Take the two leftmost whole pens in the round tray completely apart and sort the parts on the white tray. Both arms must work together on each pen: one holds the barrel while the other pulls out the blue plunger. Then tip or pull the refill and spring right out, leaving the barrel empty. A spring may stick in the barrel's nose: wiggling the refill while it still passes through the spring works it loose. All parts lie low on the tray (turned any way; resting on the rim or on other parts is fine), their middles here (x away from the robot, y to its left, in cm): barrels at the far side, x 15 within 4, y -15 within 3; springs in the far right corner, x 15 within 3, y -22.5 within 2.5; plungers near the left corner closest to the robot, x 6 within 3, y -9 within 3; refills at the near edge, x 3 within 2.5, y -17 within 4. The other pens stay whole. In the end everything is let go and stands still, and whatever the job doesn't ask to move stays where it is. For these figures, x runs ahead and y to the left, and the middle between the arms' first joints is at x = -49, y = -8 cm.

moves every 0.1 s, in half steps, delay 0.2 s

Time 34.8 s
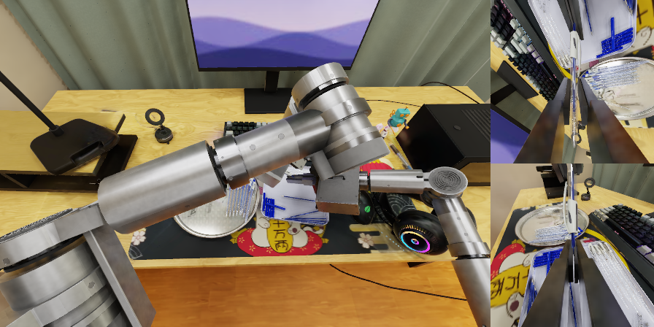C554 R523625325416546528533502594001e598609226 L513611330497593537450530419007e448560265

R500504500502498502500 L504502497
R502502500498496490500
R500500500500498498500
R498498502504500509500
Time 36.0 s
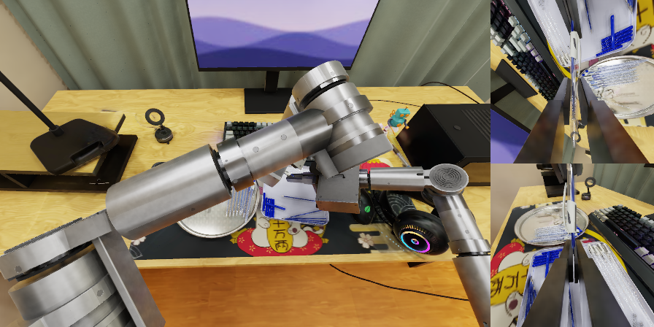C554 R524625326416545529532500595001e598609227 L514611329497593536450530419007e450562263

hold
hold
hold
hold
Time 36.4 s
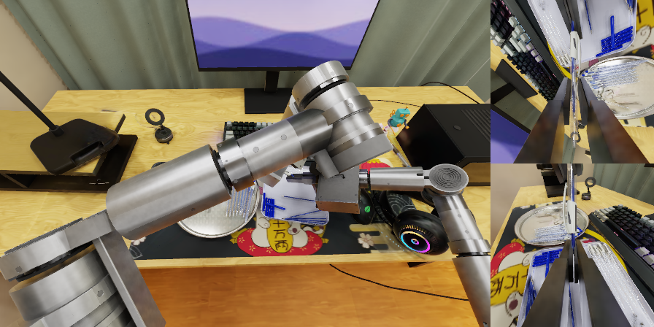C554 R524625326416545529532500595001e598609227 L514611329497593536450530419007e450562263

hold
hold
hold
hold
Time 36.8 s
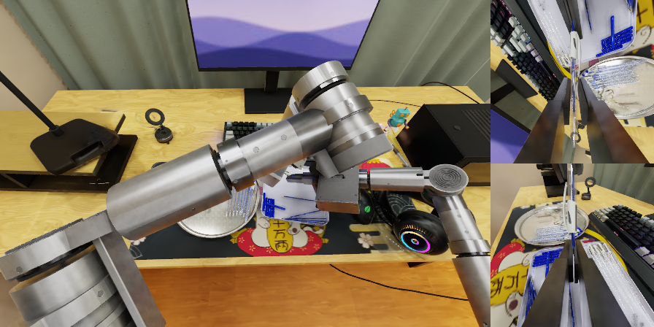C554 R524625326416545529533500595001e598609227 L514611329497593536450530419007e449562264

L485488505
L468476511
L455468518
L445460521
L441458522
L441458522
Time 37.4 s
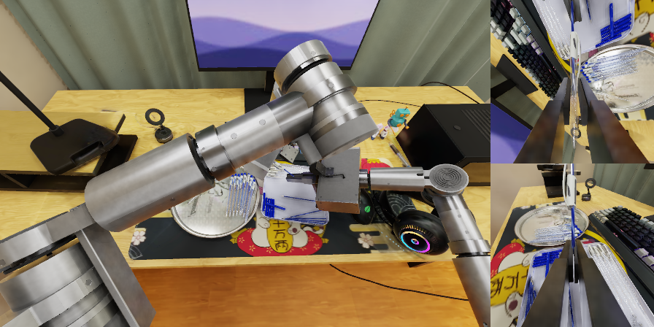C554 R523624326416545529532499595001e598609227 L506605332498593536450530419007e444561266

L441458522
L441458522
L466474515
L491492506
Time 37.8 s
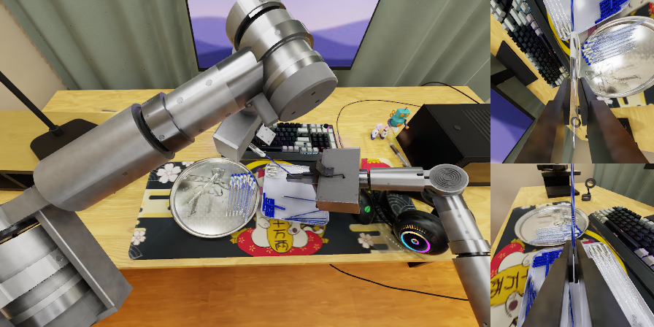C554 R523624326416545529532499595001e598609227 L494596336498593536449530419007e437559269

hold
hold
R512502500497502495500 L506508501501500496500
R524504497494504489500 L515518501500498492500
R526504499494504489500 L516524501498498492500
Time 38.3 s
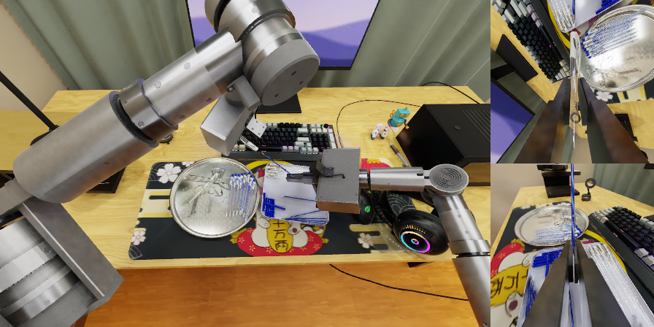C554 R524625325416546529533501594001e599609227 L493595337499593537450531419007e434559269

R528506498494504489500 L516524501498498492500
R528504498495504487500 L516522501498496492500
R526504499495504487500 L516522501498496492500
R526502499496506489500 L516522501498498492500
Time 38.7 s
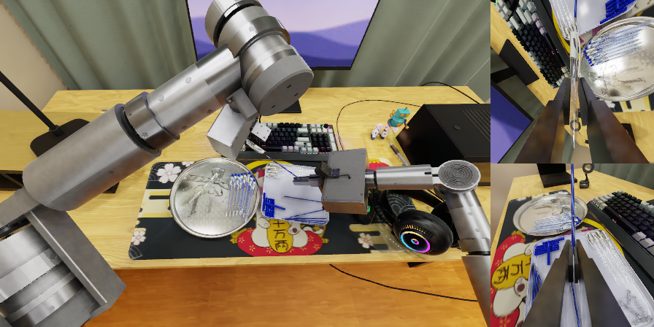C554 R530627324422556529536503593001e601609228 L497600337504593536454534418007e434561268

R528502498496506489500 L516524501498498492500e494504499
R526504499493504487500 L516522501498498492500e492502502
R526504499493504487500 L513520502499498494500
R526502499496504489500 L515522501499496494500
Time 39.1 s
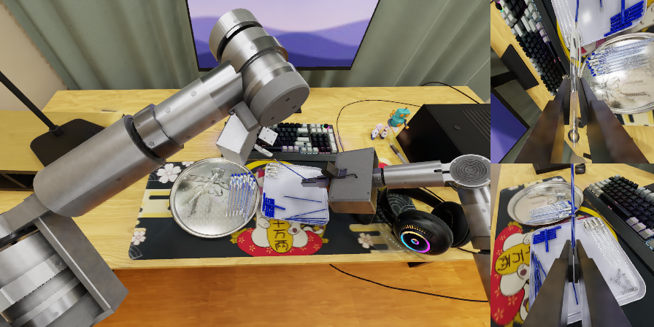C554 R535628324429564528540504591001e603608229 L501604337510593536457536417007e434564267

R526504499496504489500 L516524499498496492500
R528504498494506489500 L516522499498498492500
R528502498493506487500 L516522499498498492500
R526504499495504487500 L516522501498496492500e494506499
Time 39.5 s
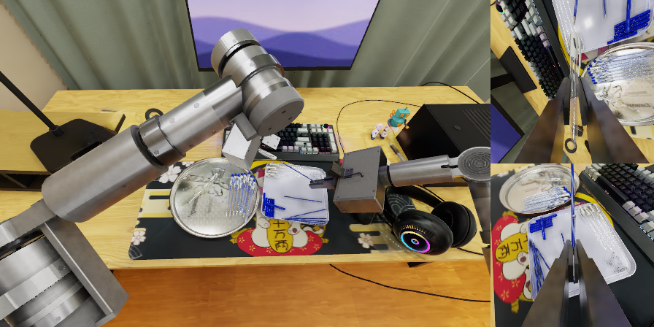C554 R541630323436571528544505590001e606607231 L504609338514593535461538416007e434566267

R525502501496504489500 L516524501498498492500e494504499
R526504499494504489500 L513522502499498494500
R526504499493504487500 L512524500498496492500
R526502499495506487500 L516522499498498492500
